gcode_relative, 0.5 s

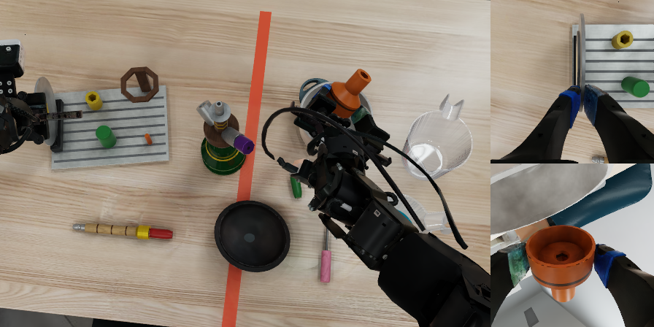R 435 -127 96, 88 -1 -48, 23 88 41, 52. L 350 305 109, 43 9 -90, 20 -98 0, 3. Camera 58 -32 897, 31 4 -95, 12 -99 0

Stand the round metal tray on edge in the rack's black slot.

T1 G91 G1 X-1.3 Y12.1 Z23.0 A1.1 B-1.0 C1.8 S37.0
T2 G91 G1 X-1.3 Y0.1 Z-4.2 A-0.1 B-0.3 C0.3 S0.0
